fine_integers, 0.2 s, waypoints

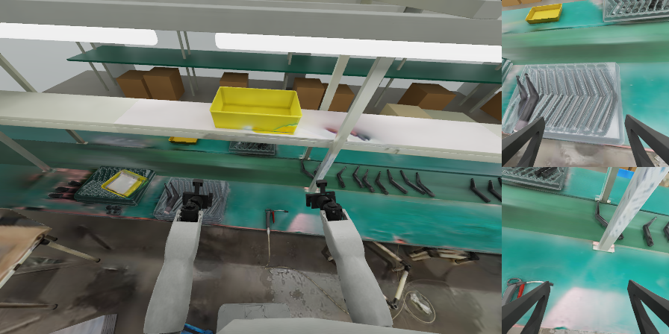R 598 -307 302, 78 -11 -61, -1 -99 17, 89. L 596 292 308, 79 9 -61, 0 -99 -14, 89. Base. Camera 154 60 1028, 66 -3 -75, -1 -100 2
59836,-30667,30152,26883,962,12997,8890,59608,29245,30811,-27064,999,-13194,8903,0,0,0

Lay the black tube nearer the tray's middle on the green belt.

59835,-30668,30151,26884,962,12997,8890,59608,29244,30811,-27064,999,-13194,8903,1854,389,65
